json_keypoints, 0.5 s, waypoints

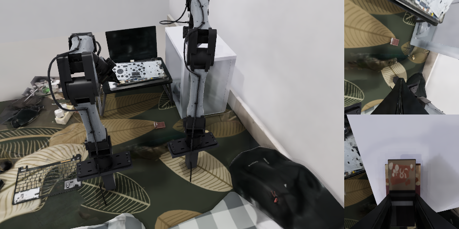R 359 -303 424, 32 -9 -94, -31 -95 -1, 34. L 281 72 351, 13 -55 -83, 23 -79 56, 0. Camera -610 113 942, 70 -23 -67, -30 -95 1
{"right": {"points": [321.3, -291.5, 537.5, 367.7, -277.3, 424.5, 351.0, -328.1, 424.0]}, "left": {"points": [265.0, 137.4, 449.9, 283.3, 63.6, 356.5, 278.8, 79.5, 345.2]}}

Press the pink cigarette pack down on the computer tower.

{"right": {"points": [319.5, -290.0, 531.1, 368.5, -264.3, 417.6, 343.9, -339.0, 417.3]}, "left": {"points": [265.0, 137.4, 449.9, 283.2, 63.6, 356.6, 278.7, 79.5, 345.3]}}
